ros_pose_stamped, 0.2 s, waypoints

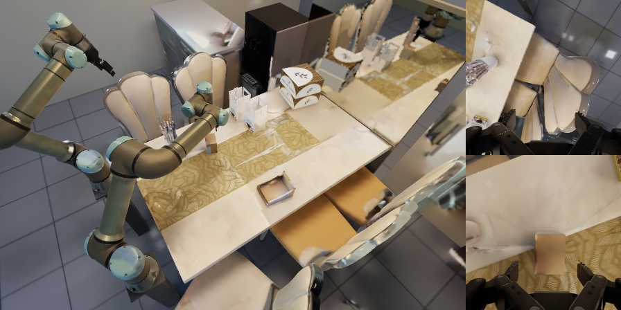R 627 181 161, 0 0 -100, 93 -36 -1, 87. L 275 565 475, 32 13 -94, -39 92 0, 87. Camera 204 -728 1212, 34 51 -79, 84 -55 0
right_pose: {position: {x: 0.6274, y: 0.1807, z: 0.1614}, orientation: {x: -0.825, y: -0.565, z: 0.001, w: 0.003}}
right_gripper: {position: 0.0874}
left_pose: {position: {x: 0.2750, y: 0.5649, z: 0.4747}, orientation: {x: -0.197, y: 0.965, z: 0.033, w: 0.172}}
left_gripper: {position: 0.0871}

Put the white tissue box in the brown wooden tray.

right_pose: {position: {x: 0.6274, y: 0.1807, z: 0.1465}, orientation: {x: -0.827, y: -0.563, z: 0.001, w: 0.004}}
right_gripper: {position: 0.0876}
left_pose: {position: {x: 0.2749, y: 0.5649, z: 0.4746}, orientation: {x: -0.198, y: 0.965, z: 0.033, w: 0.172}}
left_gripper: {position: 0.0876}
